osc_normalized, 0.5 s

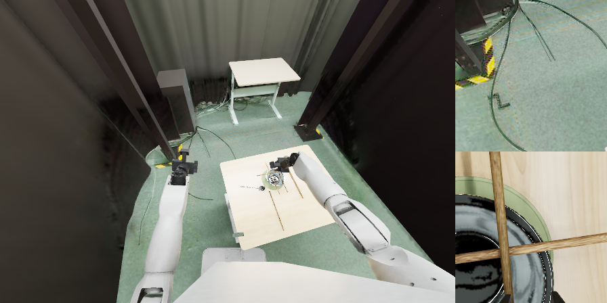R 640 -278 102, 16 35 -92, 97 13 22, 22. L 590 295 274, 79 10 -61, 0 -99 -15, 89. Base. Camera 159 59 999, 57 0 -82, 0 -100 1

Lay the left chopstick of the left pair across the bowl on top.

[-0.089, -0.047, 0.035, 0.061, 0.074, -0.535, 0.23, 0.000, 0.000, 0.000, 0.000, 0.000, 0.000, -0.99, 0.000, 0.000, 0.000]
